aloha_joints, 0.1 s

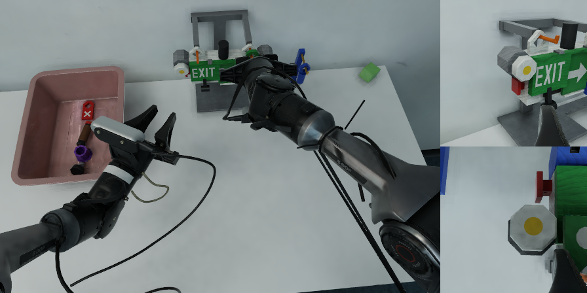R joints 30 116 -92 -60 32 -108, 534 -120 201, 84 -6 -54, 3 100 -5, 27. L joints -23 109 -43 9 -61 -5, 433 74 187, 85 -53 -3, -53 -85 -1, 36. Camera 95 1 703, 45 -5 -89, -12 -99 0
[-0.403, 1.896, -0.751, 0.154, -1.062, -0.093, 0.36, 0.523, 2.020, -1.600, -1.051, 0.560, -1.878, 0.27]

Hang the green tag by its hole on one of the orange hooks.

[-0.403, 1.896, -0.751, 0.154, -1.062, -0.093, 0.36, 0.526, 2.025, -1.582, -1.091, 0.545, -1.831, 0.16]
